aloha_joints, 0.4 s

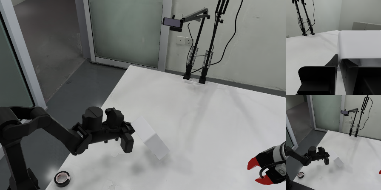R joints -26 98 30 56 17 -1, 365 -236 135, 71 -68 -20, -68 -73 8, 1. Camera -195 -447 809, 72 25 -65, 35 -94 3
[-0.457, 1.704, 0.523, 0.970, 0.300, -0.012, 0.01]

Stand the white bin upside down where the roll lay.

[-0.467, 1.818, 0.517, 1.161, 0.292, 0.002, 0.00]
